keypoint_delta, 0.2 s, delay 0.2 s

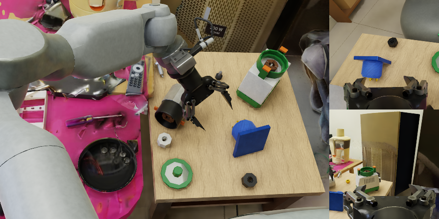R 644 607 358, -43 27 86, 89 -2 45, 97. L 243 776 454, 64 72 -29, -73 43 -54, 86. Camera 869, 12 85 51, 99 -14 0

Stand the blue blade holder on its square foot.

L527510519500497499499496481
